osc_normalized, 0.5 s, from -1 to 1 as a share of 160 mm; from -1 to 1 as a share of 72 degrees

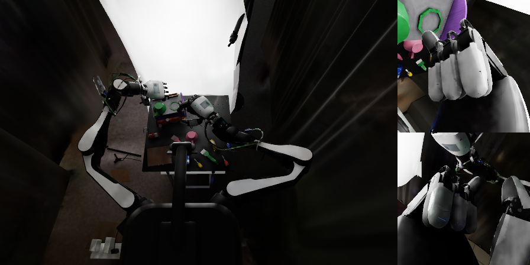R 376 3 305, -12 97 -22, -80 -23 -55, 32, tips 36 99 70, 38 43 76, 23 74 6, 39 72 -7, 54 70 -19. L 544 137 196, -25 -5 -97, 21 -98 0, 60, tips 33 -116 76, 35 -32 80, 19 -74 13, 34 -73 -1, 48 -73 -14. Camera -162 -47 1163, 46 -2 -89, -7 -100 -1

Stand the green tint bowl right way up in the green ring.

[0.000, 0.000, 0.000, 0.000, 0.000, 0.000, 0.19, 0.000, 0.000, 0.000, 0.000, 0.000, 0.000, 0.000, 0.000, 0.000, 0.000, 0.000, 0.000, 0.000, 0.000, 0.000, -0.008, -0.033, -0.095, -0.004, 0.000, 0.019, -0.39, 0.000, 0.000, 0.000, 0.000, 0.000, 0.000, 0.000, 0.000, 0.000, 0.000, 0.000, 0.000, 0.000, 0.000, 0.000]
